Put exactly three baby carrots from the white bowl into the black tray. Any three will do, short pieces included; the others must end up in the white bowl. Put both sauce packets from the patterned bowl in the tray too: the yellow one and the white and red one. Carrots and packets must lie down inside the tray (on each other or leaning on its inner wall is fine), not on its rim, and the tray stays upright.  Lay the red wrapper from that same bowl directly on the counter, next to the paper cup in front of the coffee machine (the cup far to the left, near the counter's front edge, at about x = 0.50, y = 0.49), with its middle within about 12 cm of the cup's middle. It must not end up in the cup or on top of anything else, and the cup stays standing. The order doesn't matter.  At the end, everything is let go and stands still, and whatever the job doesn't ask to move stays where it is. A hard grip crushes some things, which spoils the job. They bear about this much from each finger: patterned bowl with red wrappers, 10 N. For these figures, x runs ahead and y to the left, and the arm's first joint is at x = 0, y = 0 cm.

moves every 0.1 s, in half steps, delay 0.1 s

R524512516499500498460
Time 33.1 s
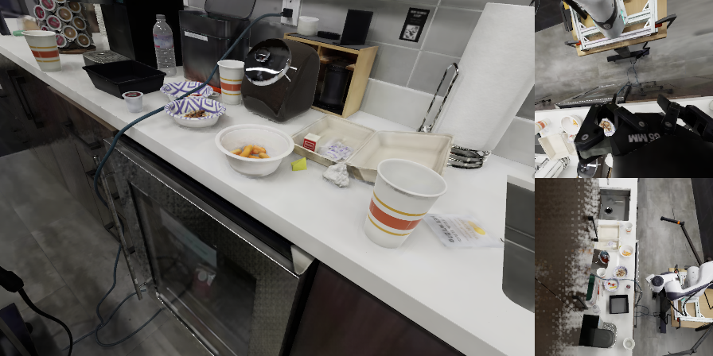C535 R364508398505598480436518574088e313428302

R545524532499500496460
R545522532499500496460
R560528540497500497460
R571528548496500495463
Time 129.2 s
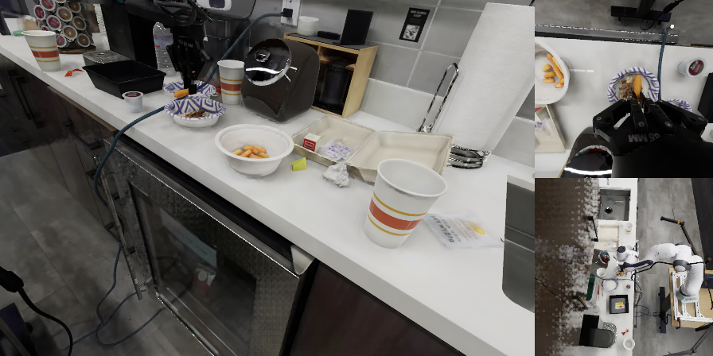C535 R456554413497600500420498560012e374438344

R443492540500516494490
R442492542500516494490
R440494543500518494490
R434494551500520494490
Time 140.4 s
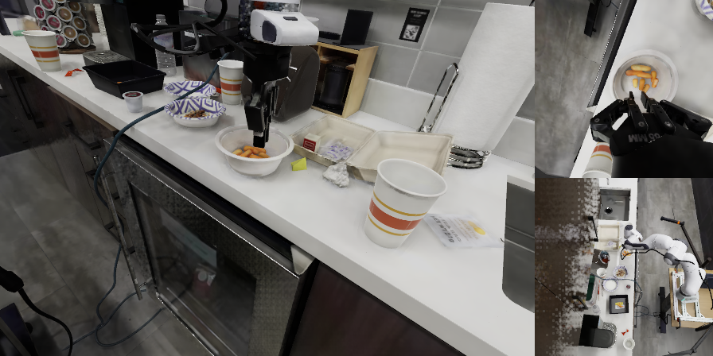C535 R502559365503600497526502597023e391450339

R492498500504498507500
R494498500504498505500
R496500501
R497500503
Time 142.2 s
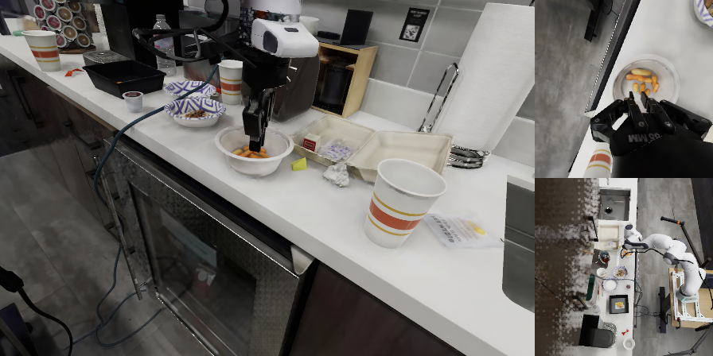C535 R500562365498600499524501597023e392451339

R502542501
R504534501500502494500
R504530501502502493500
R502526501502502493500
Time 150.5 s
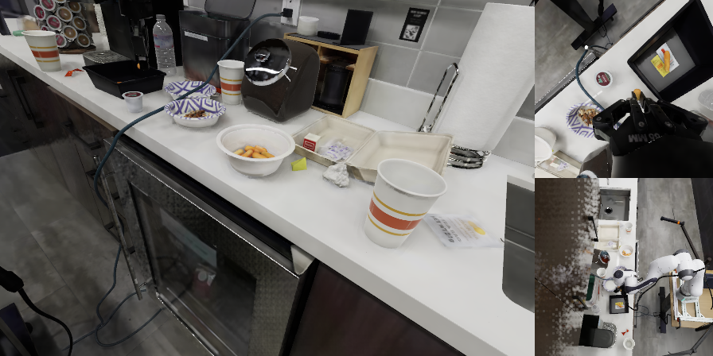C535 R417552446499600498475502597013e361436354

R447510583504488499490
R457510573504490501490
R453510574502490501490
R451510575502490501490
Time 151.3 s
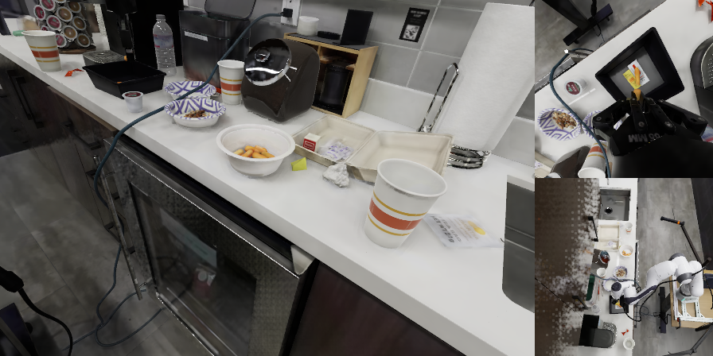C535 R401552464501600499465501594013e360440361

R467562556501494502490
R474558552
R486556544
R496550537506498500490
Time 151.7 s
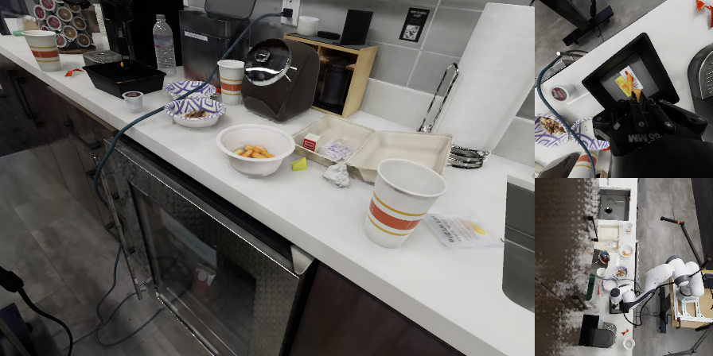C535 R396559468500600497463503593013e360443366

R503546530506500500490
R504542526506500500490
R504536526506500500490
R504532526506500500490
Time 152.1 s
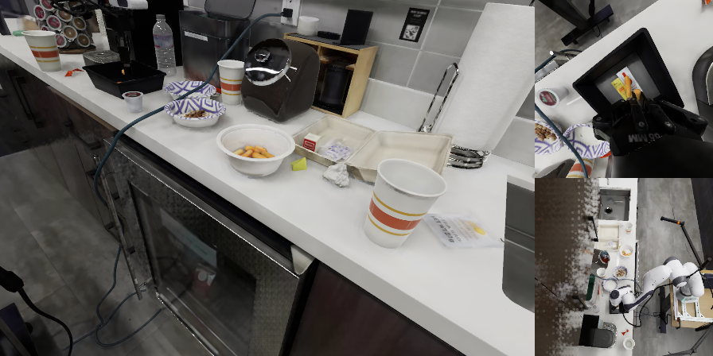C535 R395564469500600496462503593013e361446369

R503530524506500500490
R505528524508500500490
R505530524508500500490
R504524522508500500490
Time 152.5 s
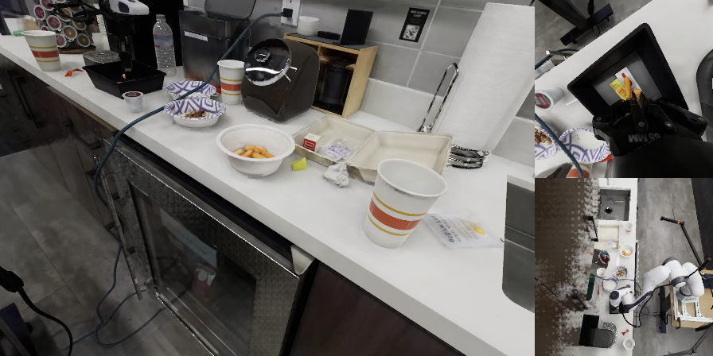C535 R395567470500600496462503592013e362447370

R504520520506500500514
R504514520506500500511
R506510519506500500511
R506510519506500500500
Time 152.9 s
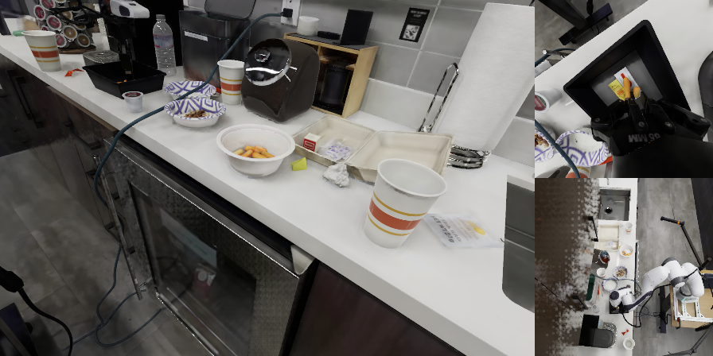C535 R395569470500600497462503592022e362448370

R506510519506500500500
R505510517
R504508513
R502504508
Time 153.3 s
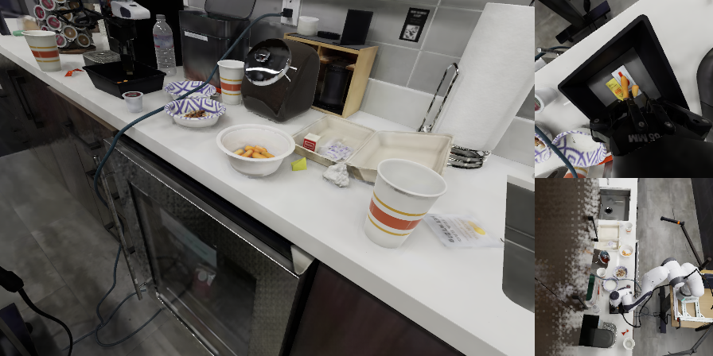C535 R395570472500600499462501593025e363449371

hold
hold
hold
hold
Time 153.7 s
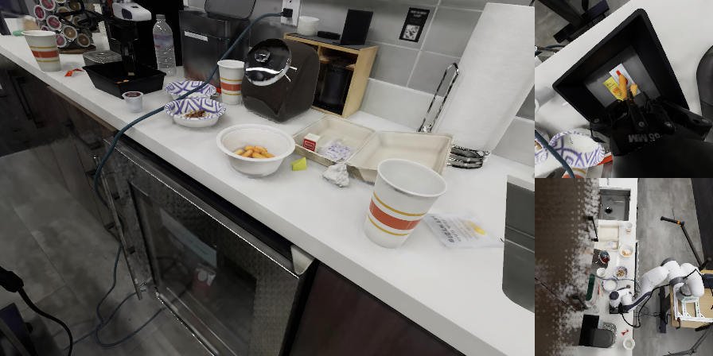C535 R396570473500600500462500593025e363449371

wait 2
R497498497
R497498497
R497498497
R497498497
R497498497
R497498497
R497498497
R497498497
R497498497
hold
R497460497500502500500
R499422496500504500500
R518394476500512500500
R538378453498520501500
R555408433496522501500
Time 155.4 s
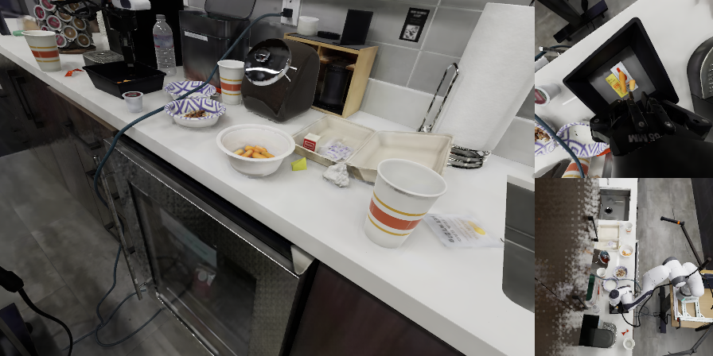C535 R397562473500600501464499593025e362446368

R564448420496522501500
R564484414496522501500
R544502432496516501500
R546506436496514501500
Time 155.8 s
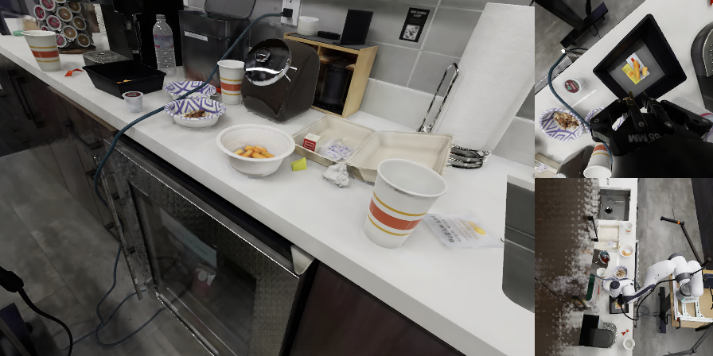C535 R408552463500600500474500596025e362441361

R549502440500514500500
R558498435500516500500
R549496446502514499500
R552496445502514499500
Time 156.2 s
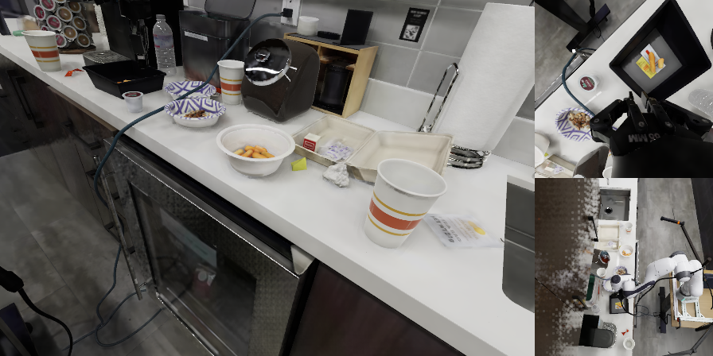C535 R415553454500600498480502598025e363439358

R554496444504514499500
R561498438504514499500
R550498450504512499500
R552498449504512499500
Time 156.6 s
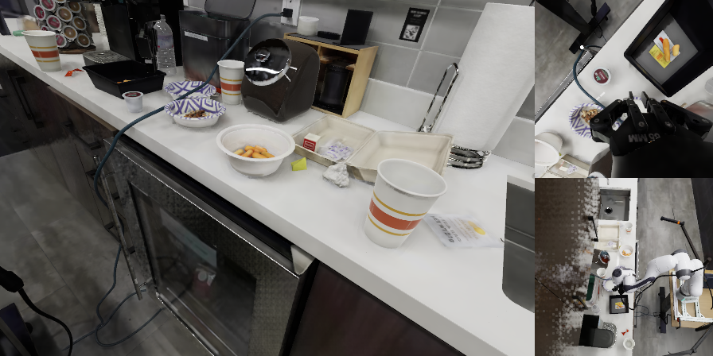C535 R424553445499600498487502599025e364438355

R553496447504514499500
R561496440502516499500
R550496452502512499500
R554496450502512499500
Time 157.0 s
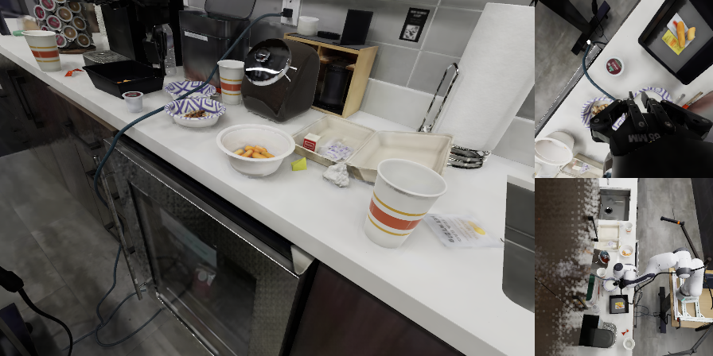C535 R432553437499600498494502600025e365437352

R555498448504514499500
R562498442504516499500
R550498452503512497500
R553498449501512498500
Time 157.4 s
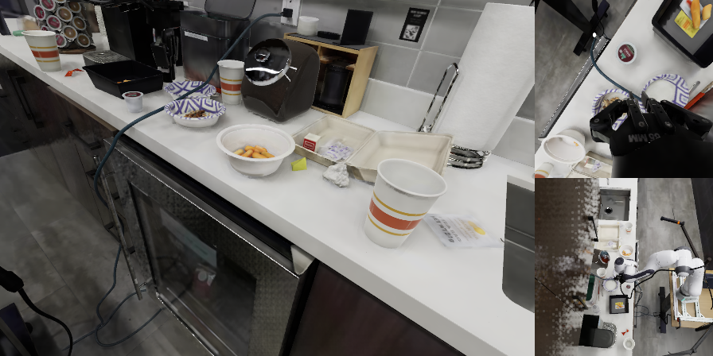C535 R441553428499600499500501600025e367437350

R555498448501514498500
R562496444502516499500
R551496455504512499500
R557496452504512499500
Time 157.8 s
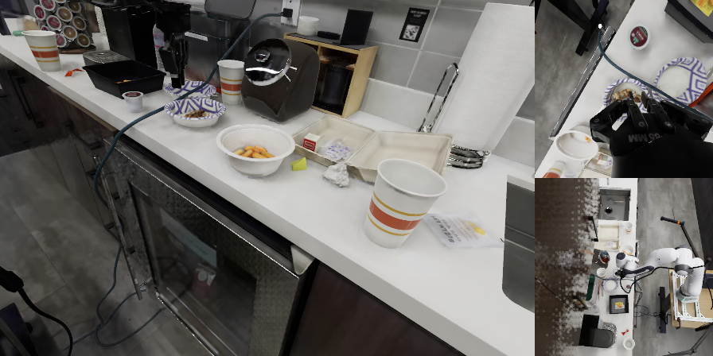C535 R449553420499600498507502600024e368437348

R561496453501514498500
R569496446501516498500
R559496459501512498500
R563498458502512499500
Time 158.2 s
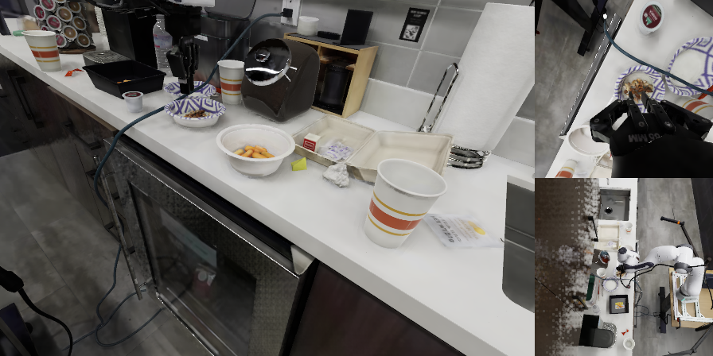C535 R457553411499600499514501599024e370437346

R567500457502514499500
R575504450502516499500
R566506462502512499500
R570508460500512500500
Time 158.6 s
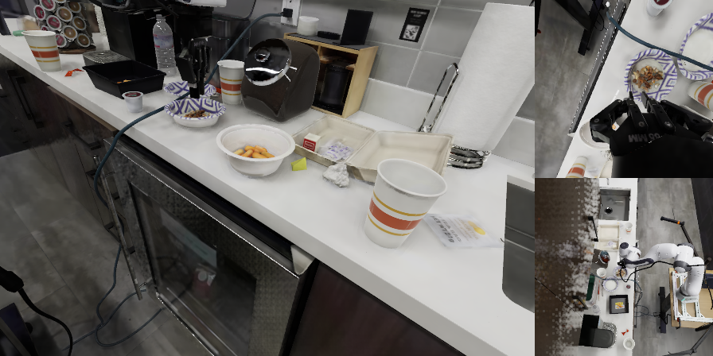C535 R465552402500600500521500598024e372437344

R571508458500514500500
R579506451501516502500
R566506462501512502500
R569506458499512502500
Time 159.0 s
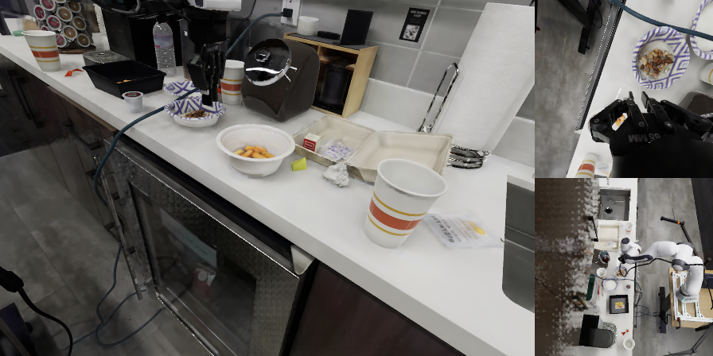C535 R474552394501600500527500596024e375439343

R570506456499512502500
R574506449499514502500
R563506458499512504500
R566506455499512504500
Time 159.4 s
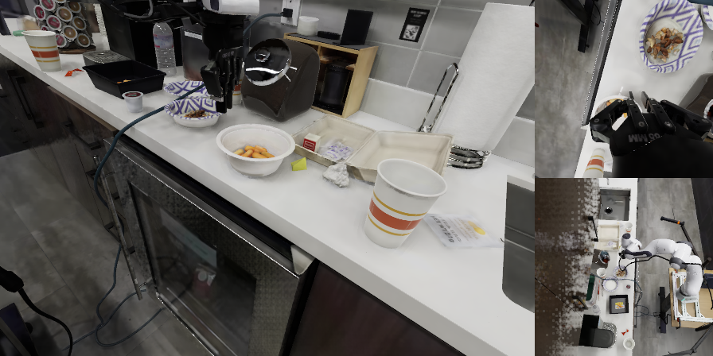C535 R482553386501600500533499594024e379441342

R568506457499514504500
R570506456499514502500
R565508460499512502500
R557516466497510503500
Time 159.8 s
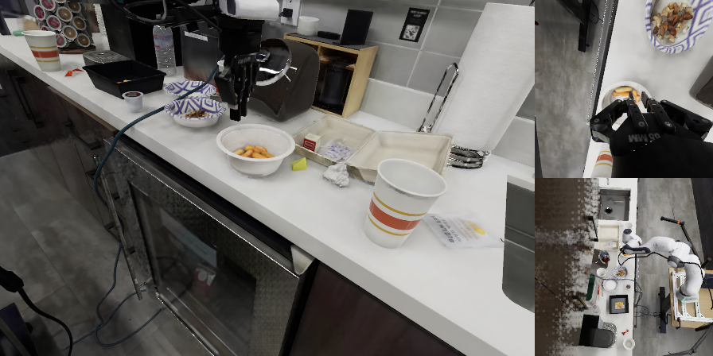C535 R491553378501600501540499592024e383444341

R547520476497508505500
R539524484499506504500
R534522488499506502500
R529520491
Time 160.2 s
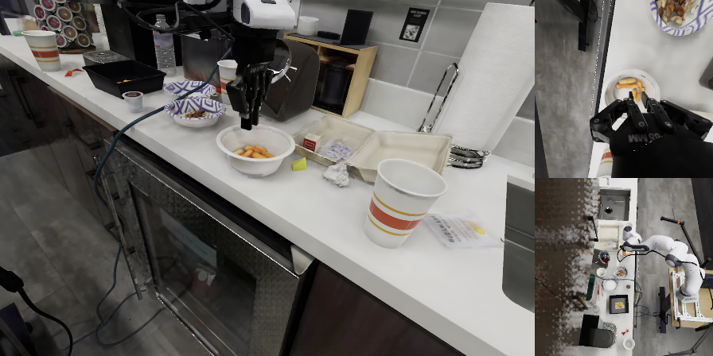C535 R496555373501600500544499590024e387447340

R527516492
R527514494499504502500
R527514492
R527514492499504502500
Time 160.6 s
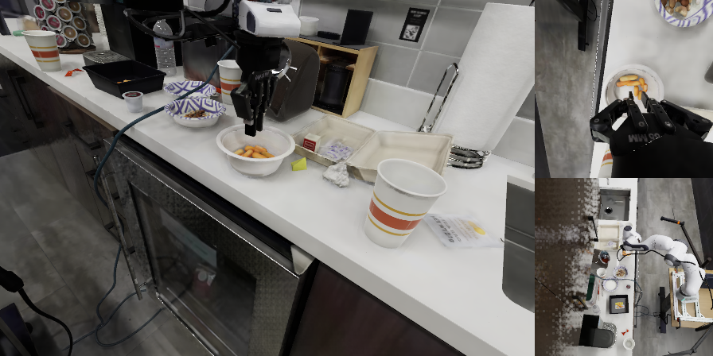C535 R498556371501600500545499589024e389448340

R521512494
R516510497
R513506502
R511504503
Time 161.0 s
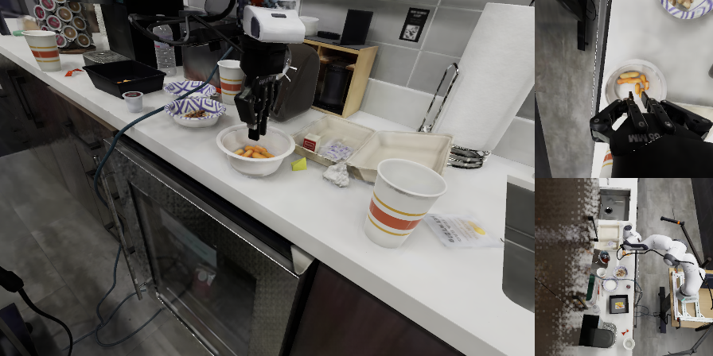C535 R500558370501600500546499589024e390450340

R511504503
R509504503
R509504502
R507504502
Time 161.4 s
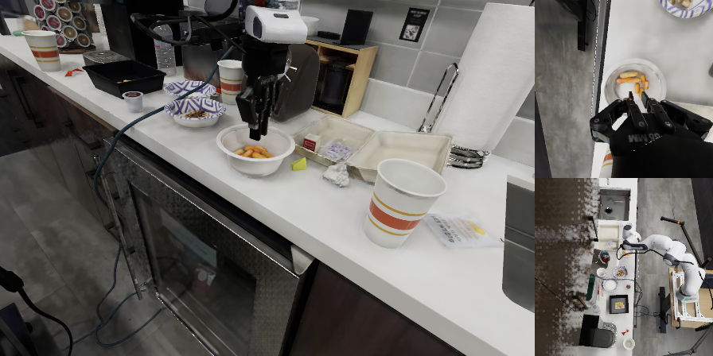C535 R500558370500600500546500589024e391450341

R505504503
hold
hold
hold
